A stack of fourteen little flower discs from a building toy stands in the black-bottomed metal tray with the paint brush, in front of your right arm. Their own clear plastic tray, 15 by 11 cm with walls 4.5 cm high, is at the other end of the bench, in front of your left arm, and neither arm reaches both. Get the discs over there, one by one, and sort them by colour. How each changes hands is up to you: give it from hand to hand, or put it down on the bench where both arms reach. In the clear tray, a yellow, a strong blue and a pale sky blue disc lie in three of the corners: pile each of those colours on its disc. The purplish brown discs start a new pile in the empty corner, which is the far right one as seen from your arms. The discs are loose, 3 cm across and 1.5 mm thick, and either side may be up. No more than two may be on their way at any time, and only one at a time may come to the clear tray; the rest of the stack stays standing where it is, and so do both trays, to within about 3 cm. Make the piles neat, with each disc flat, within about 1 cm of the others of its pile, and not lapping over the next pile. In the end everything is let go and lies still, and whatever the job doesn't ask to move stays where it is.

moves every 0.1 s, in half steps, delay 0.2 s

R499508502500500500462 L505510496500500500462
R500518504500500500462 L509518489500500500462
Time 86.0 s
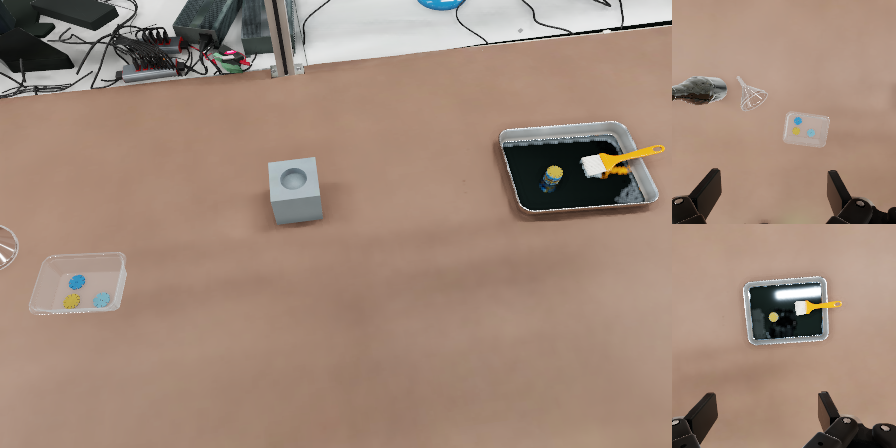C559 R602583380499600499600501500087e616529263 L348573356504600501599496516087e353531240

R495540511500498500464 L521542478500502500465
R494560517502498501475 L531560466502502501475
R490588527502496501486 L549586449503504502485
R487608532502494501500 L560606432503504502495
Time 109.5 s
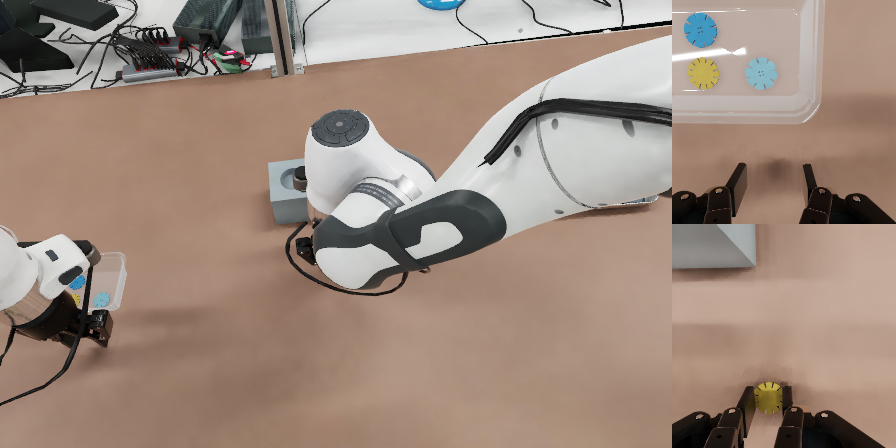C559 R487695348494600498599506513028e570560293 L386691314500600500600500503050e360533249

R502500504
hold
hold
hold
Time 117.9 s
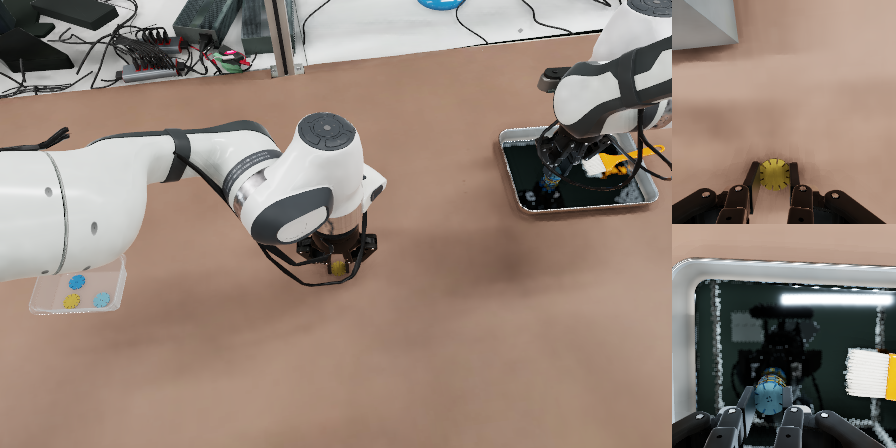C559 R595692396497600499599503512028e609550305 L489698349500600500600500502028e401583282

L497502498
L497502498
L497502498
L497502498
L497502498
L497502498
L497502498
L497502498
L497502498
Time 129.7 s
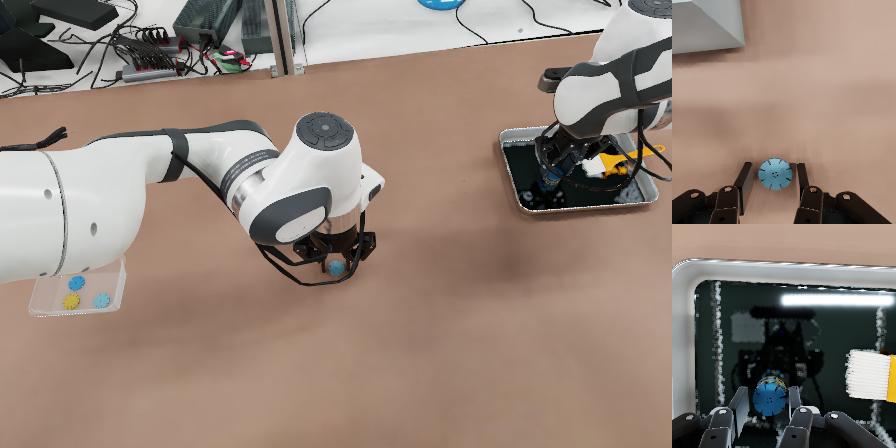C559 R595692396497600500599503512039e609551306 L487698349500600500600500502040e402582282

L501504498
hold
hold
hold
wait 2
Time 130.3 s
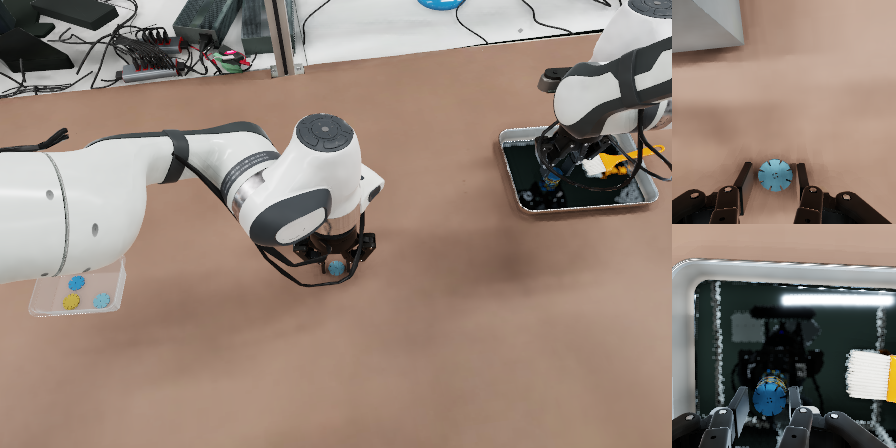C559 R595692396497600500599503512039e609551306 L487698349500600500600500502040e402582282

hold
hold
L502500497
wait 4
R500500500500500500489 L501500498500500500484
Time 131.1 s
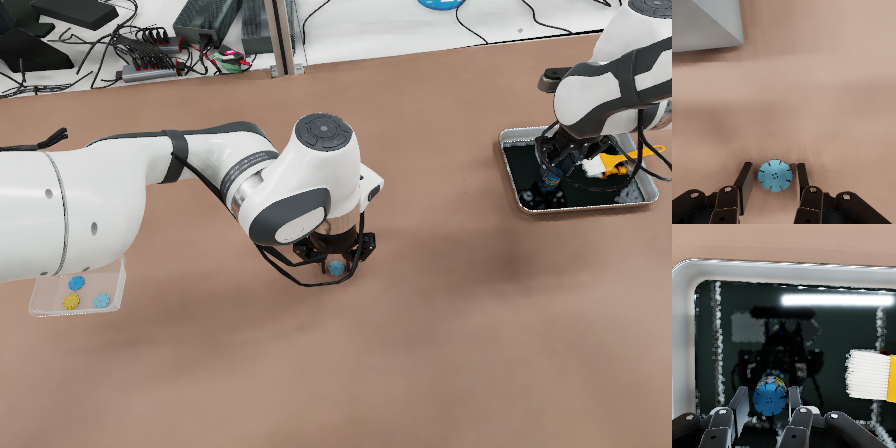C559 R595692396497600500599503512039e609551306 L487698349500600500600500502040e401582282

R500500500500500500489 L501502498500500500484
R500500500500500500491 L501502498500500500486
L499498497
hold
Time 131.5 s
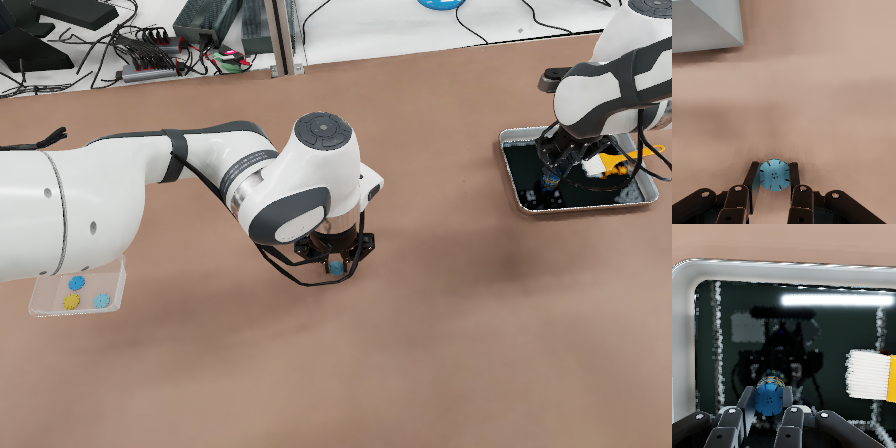C559 R595692396497600500599503512028e609551306 L488698349500600500600500502028e401582282

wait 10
R500490500 L498486499500500500481
R500478500 L498476499
R485456493 L491448499
R471436486 L487424499
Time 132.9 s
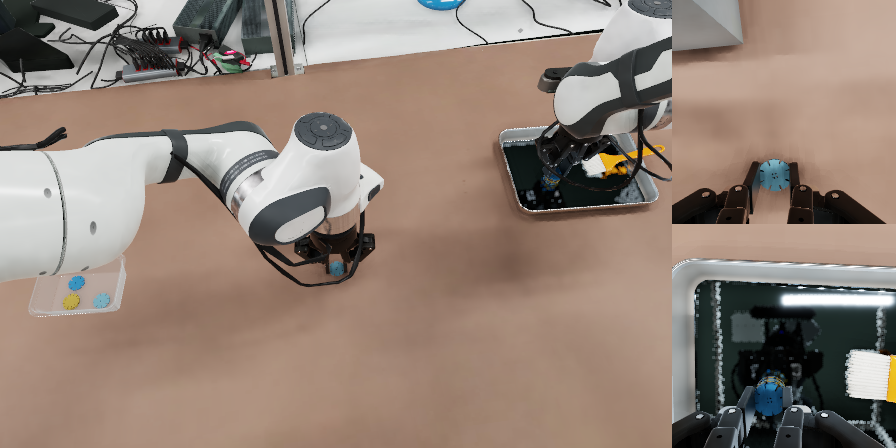C559 R595692396497600500599503512028e609550305 L488698349501600500600499503028e401581282

R433442464 L449404494
R400454441 L413394487
R371472420495502497500 L365412478
R356486410495504497500 L331434471498500506490
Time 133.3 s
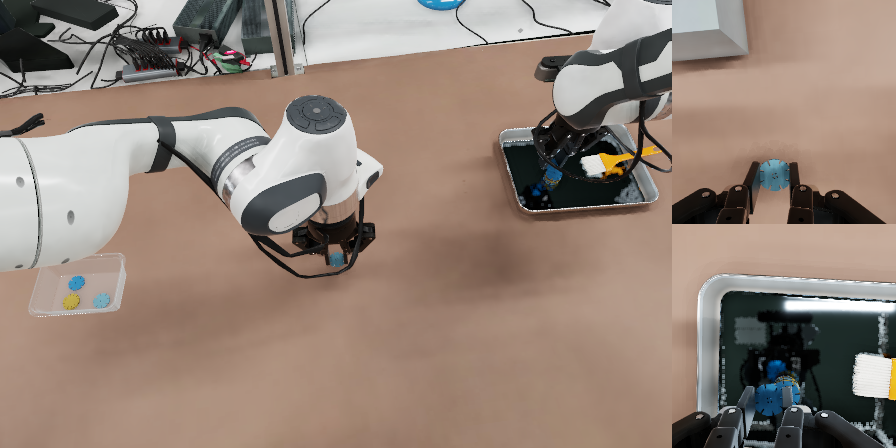C559 R589686396496600502599504514028e608548302 L487689350503600501600497503028e398575280

R354492409496504495500 L314462464
R359494412497504493500 L311480458
R364494420499504494500 L315488455
R368494425500504493500 L319490456
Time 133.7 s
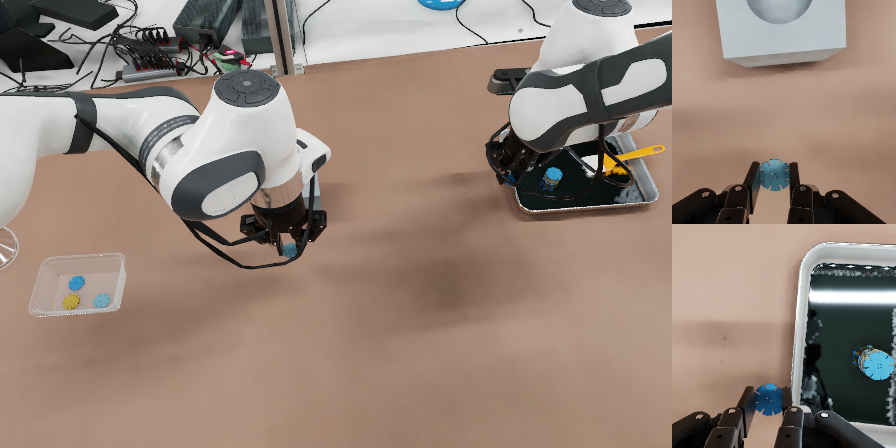C559 R562684384494600499599506514028e601545297 L462680348500600500600500503028e385558276

R368496428502504494500 L324486456
R367496429502504494500 L326484460
R365496433502504494500 L329482462
R361496440502504494500 L330482465
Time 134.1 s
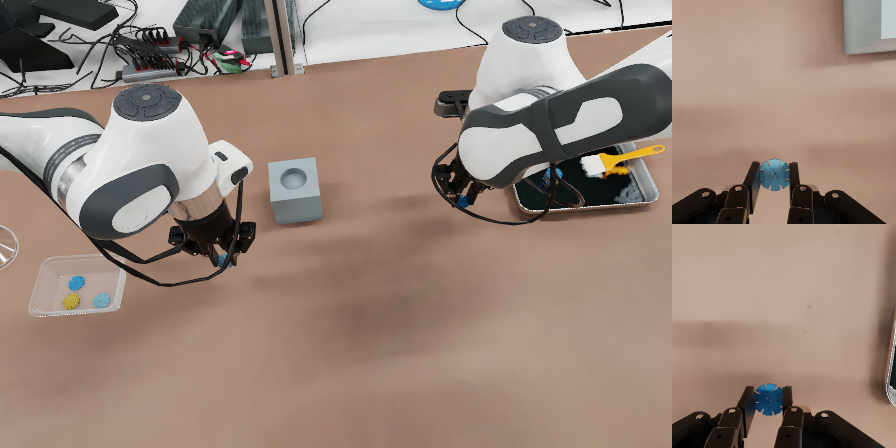C559 R542683373494600499599506514028e595545294 L438681344500600499600500504028e374548270

R359500443502504494500 L333482467
R356506443502504494500 L334482470
R356514443501504491500 L335482473
R356520443499504490500 L335484476
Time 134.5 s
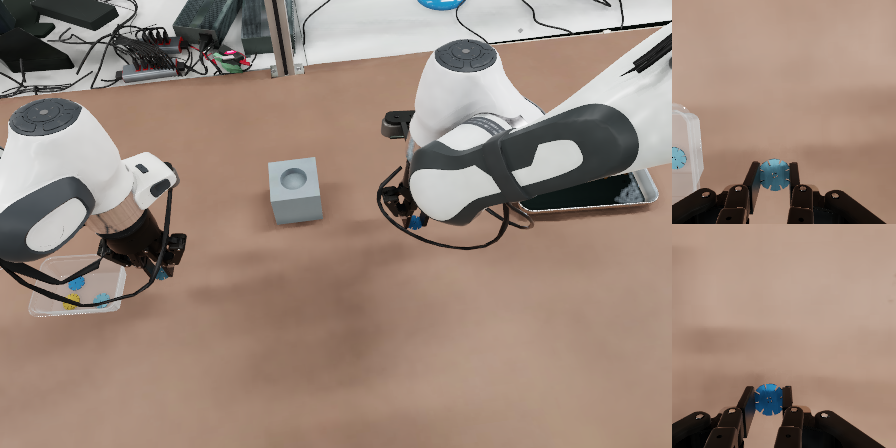C559 R517681360493600500599507514028e587546290 L408681339500600498600500504028e364540261

R371532453499504490500 L367508482
R386544463499504490500 L399534488
R419558479501504491500 L448554495
R442566491501504491500 L485566502
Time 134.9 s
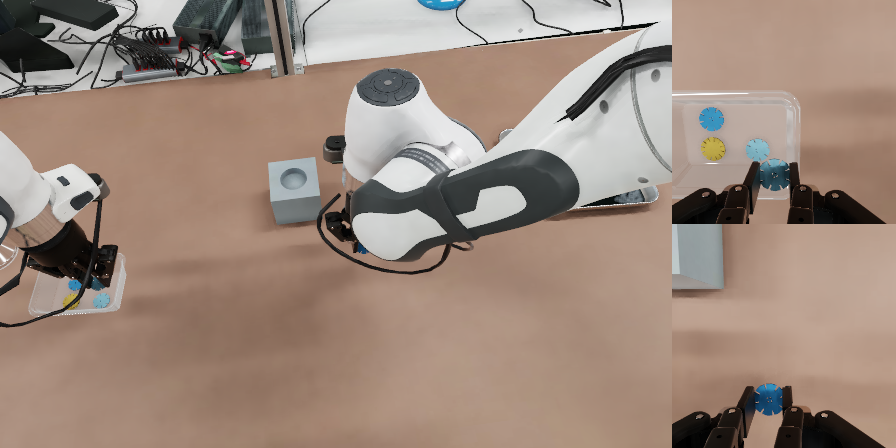C559 R498683351493600499599507514028e579550290 L386682336500600499600500504028e359536255

R467564503501504491500 L502560511
R484556511503504492500 L510552518
R491540513504504493500 L510538521
R494528513504504493500 L509526523
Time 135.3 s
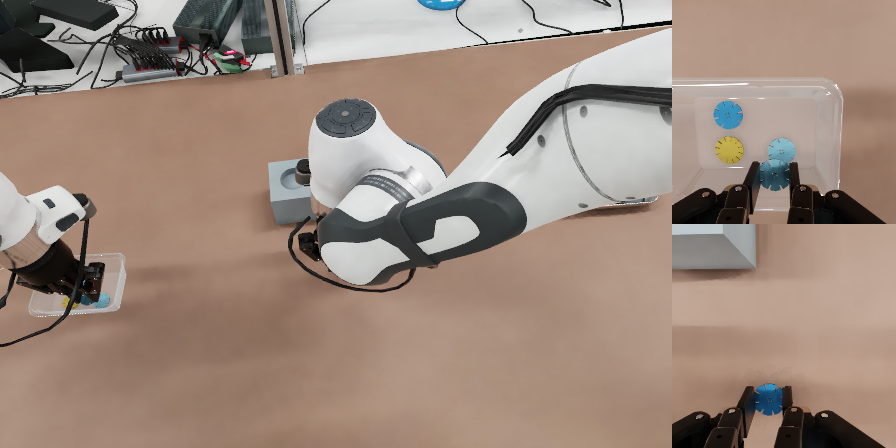C559 R489690347494600498599506514028e572556291 L381690333501600499600499504028e357537258

R494518513506504494500 L510514525
R497512512505504496500 L509506527
R497510512505502496500 L509502527
R498510511505502496500 L509502527
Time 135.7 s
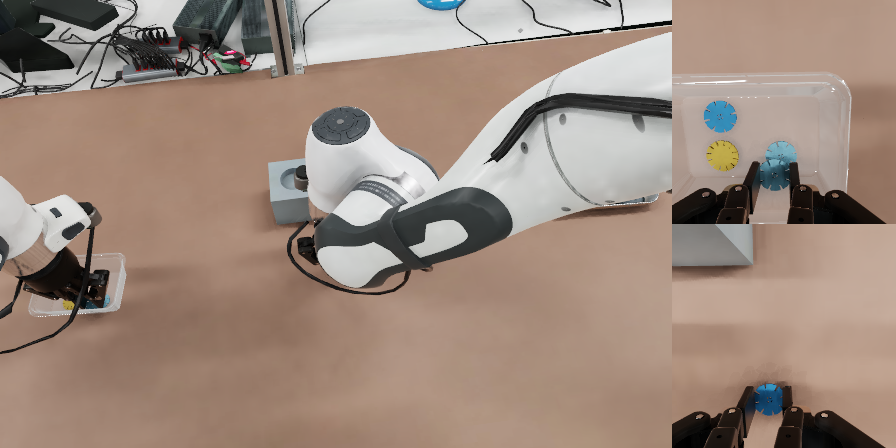C559 R488694347495600497599505513028e571559293 L381694332501600499600499503028e357539261

R498510511505502496500 L509502527
R498510511505502496500 L509502527
R499510509505502496500 L509502523
R498508506 L506504513
R498504503 L501504506
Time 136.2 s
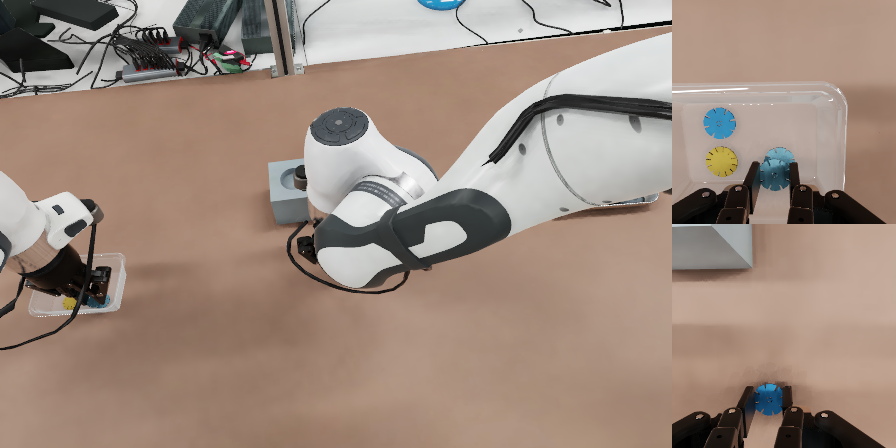C559 R488695348496600498599504513028e570560293 L382694335501600501600499503028e357540262

hold
hold
L498498496
L499496497
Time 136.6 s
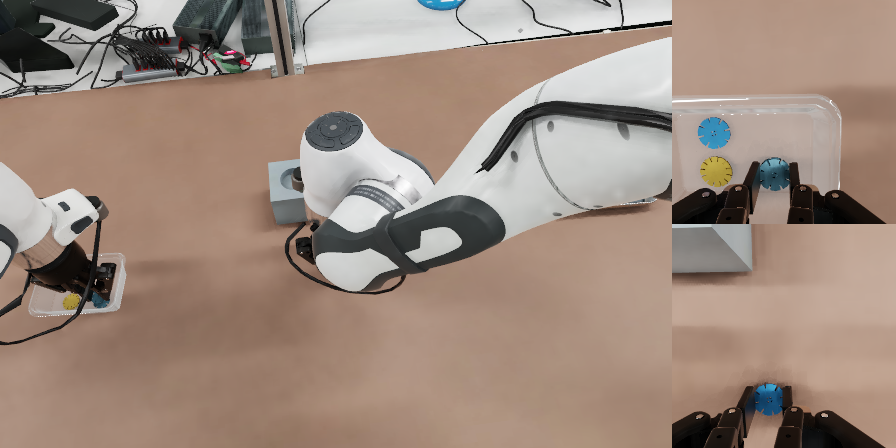C559 R488695349497600500599503513028e569561293 L382695336500600501600500503028e357541264

L499496497
L499496497
L499496497
L499496497
L499496497
L499496497
R502504497 L500502493
R500508496 L499508490
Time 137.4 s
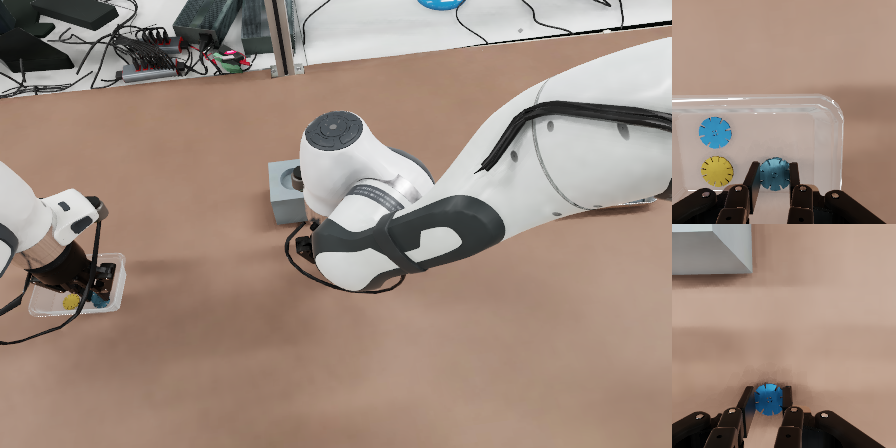C559 R488695349497600500599503512028e569561293 L382695336500600500600500503028e357541264

R500510496 L500510488
R500510496 L500512488
R499508497500500500521 L499510490500500500514
R499506497500500500521 L500508493500500500506
R499494497500500500519 L499496494501500498506
R500482500500500500509 L499486494
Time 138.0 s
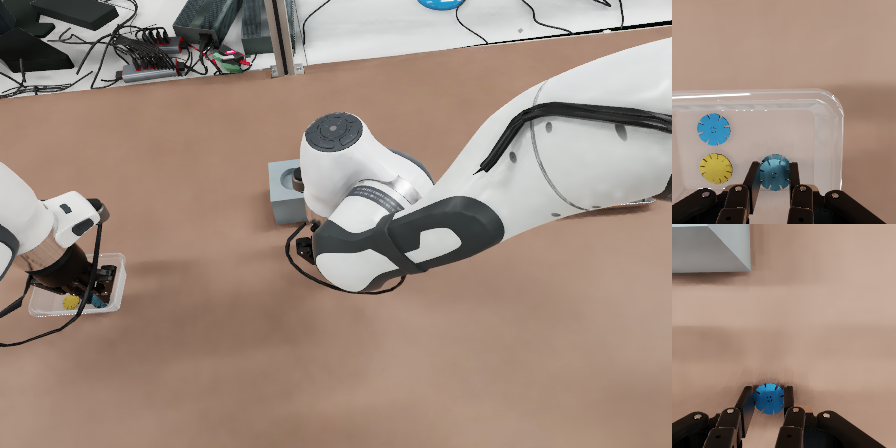C559 R488696349497600499599503512040e569561293 L382695335500600500600500502034e358541264

R511458505 L499456494
R524434511 L499430494
R565422525 L528406497
R608420536 L555394499
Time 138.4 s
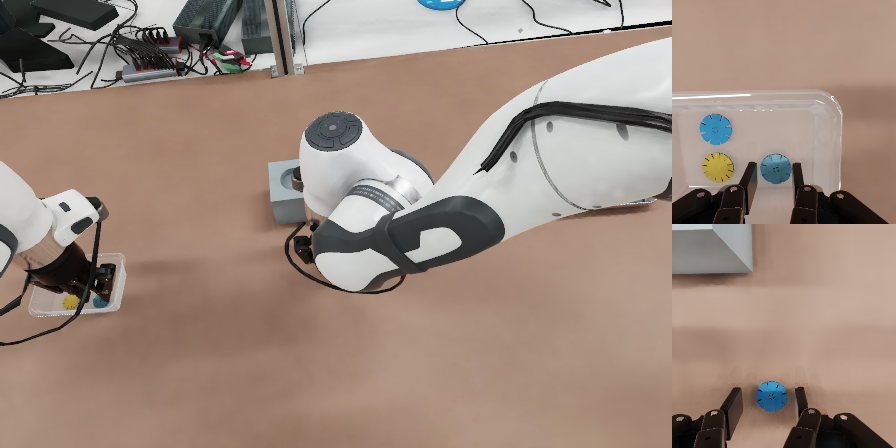C559 R487694350496600500599504512049e571559293 L382692335499600500600501503033e358539261

R649438545 L601420505
R673456549495498497500 L637452509
R680472546494498498500 L662484513498500496517
R676482541494498501500 L675504517498498496517
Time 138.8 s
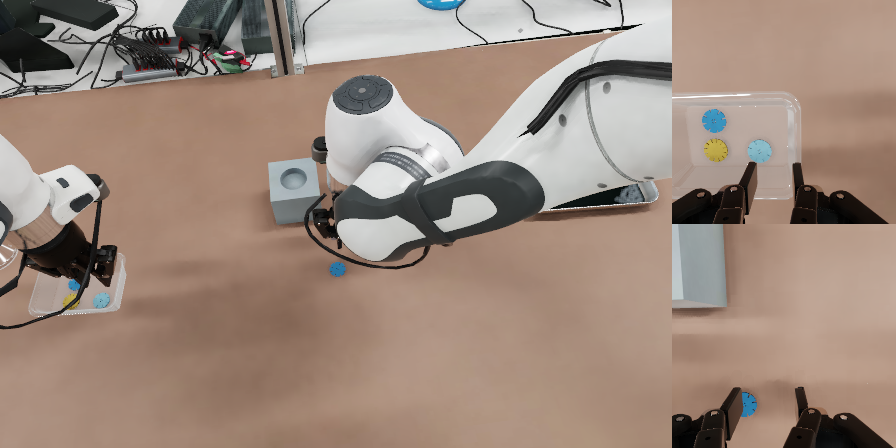C559 R499686358497600502599503511049e577554292 L391679336499600501600501502033e360536254

R667486540495498504500 L674514525497498498514
R661488541497496505500 L672520532497498498505
R657488543497496505500 L672522536
R655488544498496506500 L672522539
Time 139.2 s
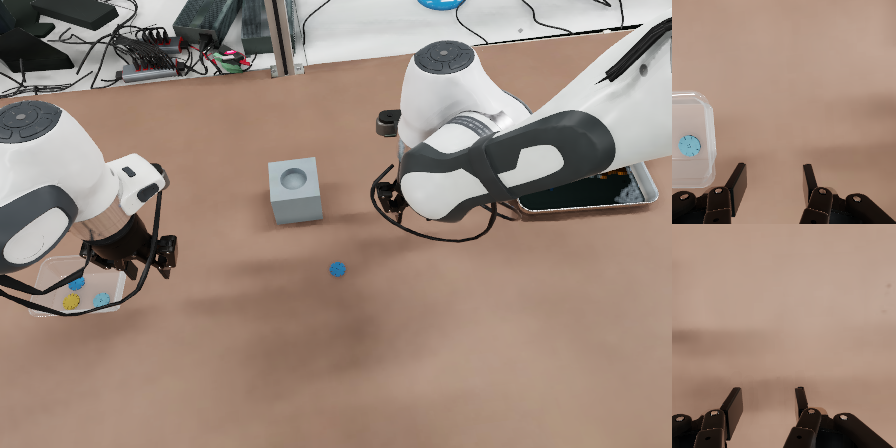C559 R529684369500600500599500511049e588548294 L419676337499600502600501502050e367538258

R652488547498498506500 L674522540
R650488548498498506500 L677522539
R649488550498498506500 L678524540
R647488551500496507500 L678524540
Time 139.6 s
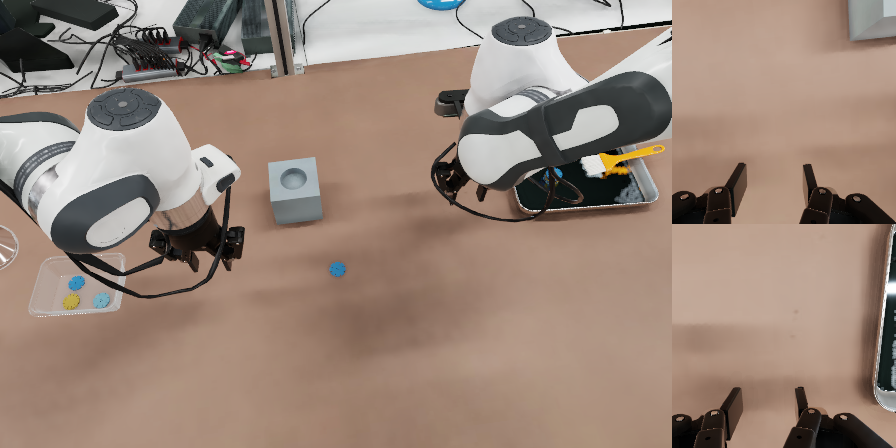C559 R550684378500600500599500511049e596546295 L441676340499600502600501502050e375545265

R647490551500496507500 L677534542
R646490553500496507500 L675544545
R630496550500498507500 L650570544
R612504548498498506500 L628590541
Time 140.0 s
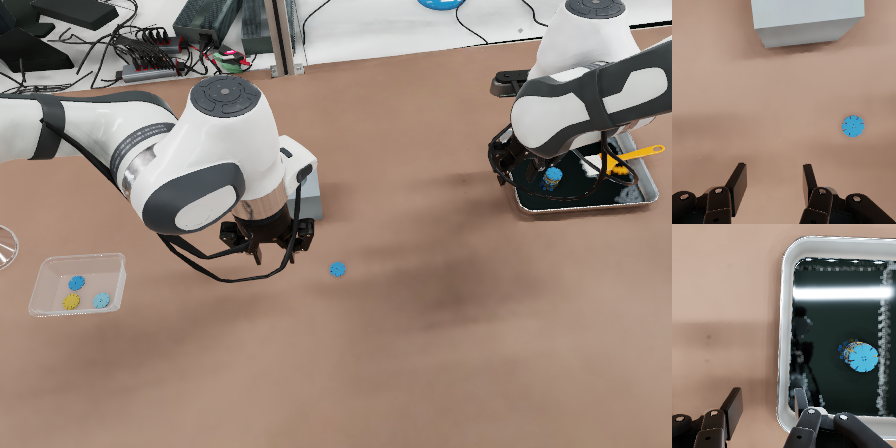C559 R578684388500600500599500511049e604545298 L470676343500600501600500502050e387557273

R578522538498498506500 L588602537
R547540530498496506500 L558604532
R519548519498496506500 L531588529
R502548515498496506500 L517568525
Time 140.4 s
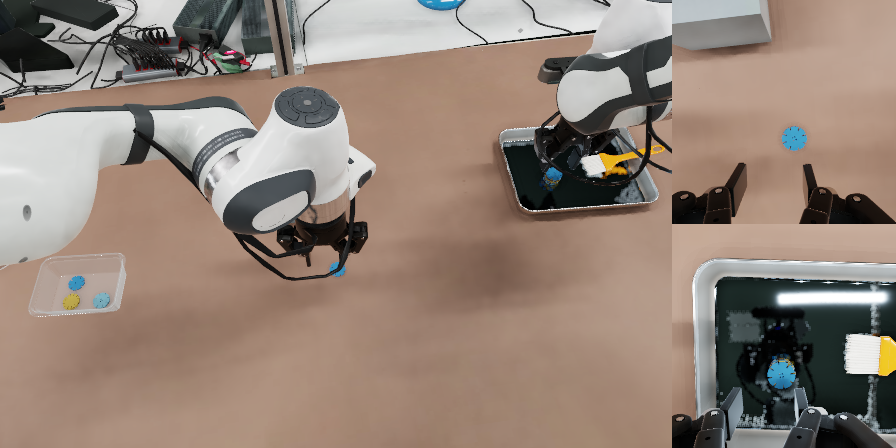C559 R595685393500600500599500511049e609547301 L485687345499600500600501502050e398571278

R493536515500498507500 L510546521
R491526513501498506500 L510532518
R491512513503498507500 L509524513
R492506512503498507500 L508520510
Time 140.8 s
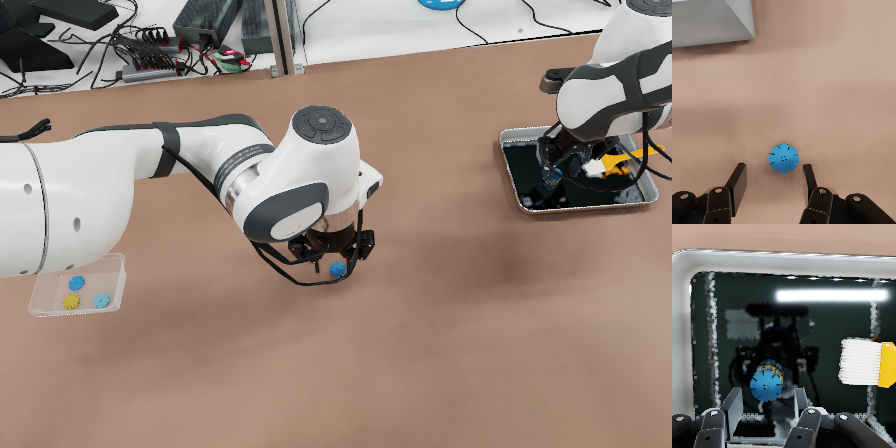C559 R596692394500600499599500511049e609549304 L486694347499600499600501503050e401578280

R492500512501498506500 L506518509
R492500509501498506500 L505518510
R492500509501498506500 L505518510
R493502507501498506500 L506518509
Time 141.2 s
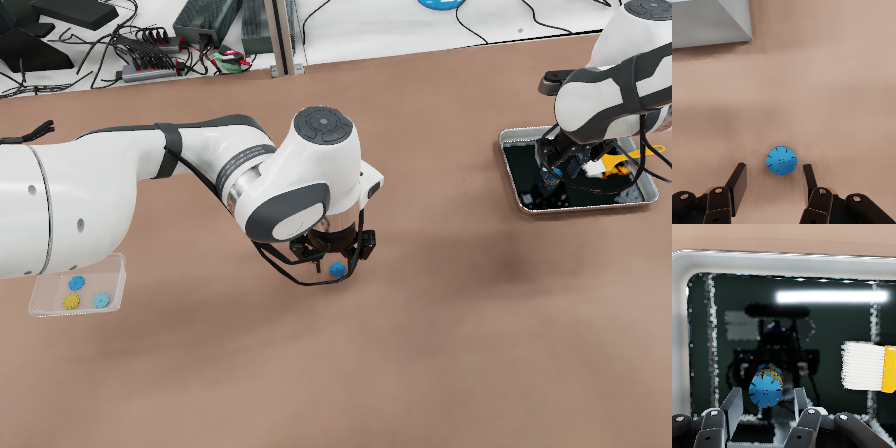C559 R596692394500600499599500511049e609550305 L487694347499600500600501503050e401578280

R493502507 L507514507
R497502505 L507508504
R498502503 L505502503
hold
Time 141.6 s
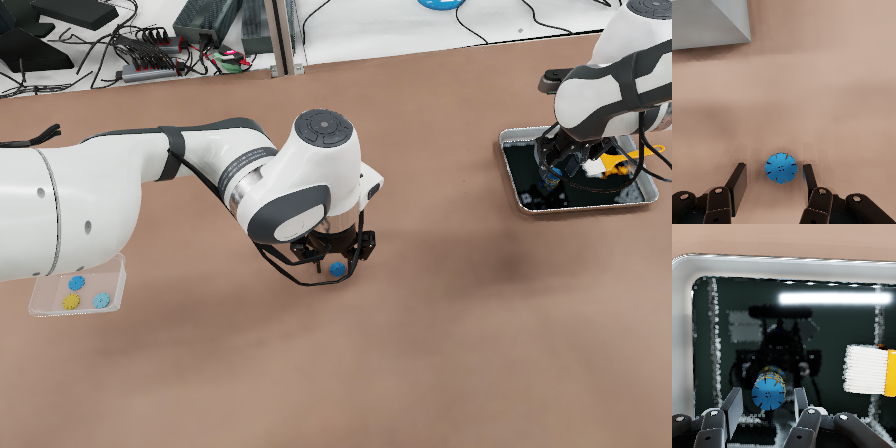C559 R595692395498600499599502512049e609550305 L487696348499600500600501503050e401580281

L499496502
hold
hold
hold
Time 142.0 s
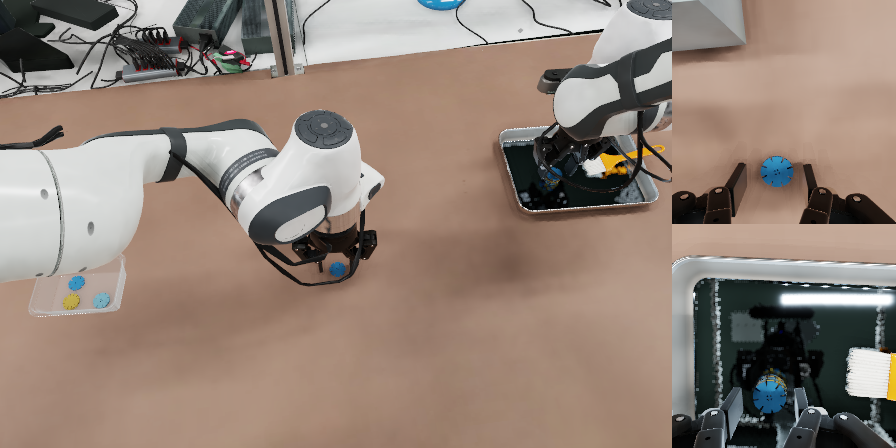C559 R595692395497600500599503512049e609551305 L488696349500600500600500503050e402581281

hold
hold
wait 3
R500500500500500500490 L499502497
R500502500500500500490 L502506497
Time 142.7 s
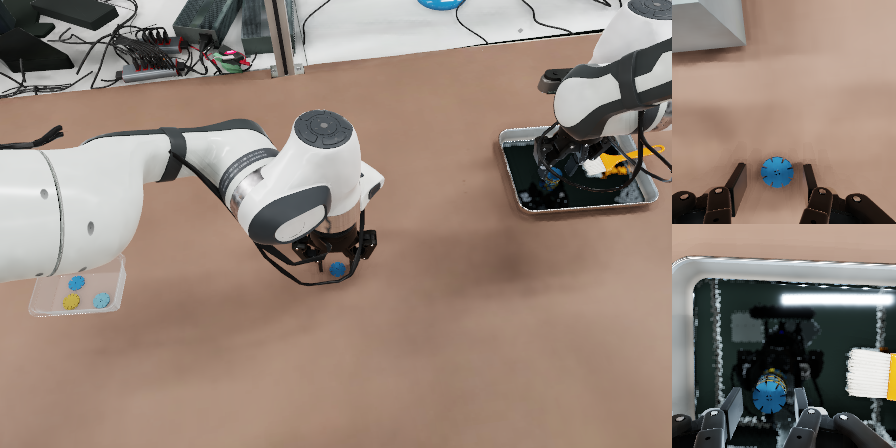C559 R595692395497600500599503512049e609551306 L488696349500600500600500503050e402581281

R500502500500500500492 L502510497500500500490
L502514497500500500490
L502514497500500500492
L502512497
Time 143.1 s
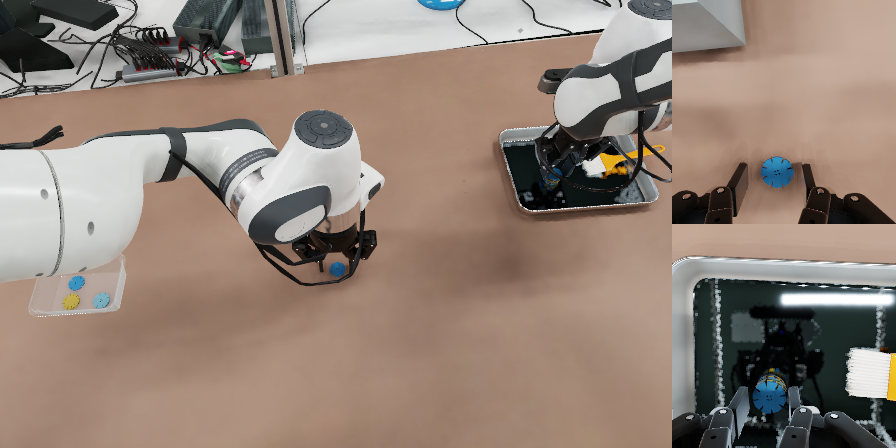C559 R595692395497600500599503512039e609551306 L488696349500600500600500503044e402581281

L502510497
L502508497
L501508498
L501506498
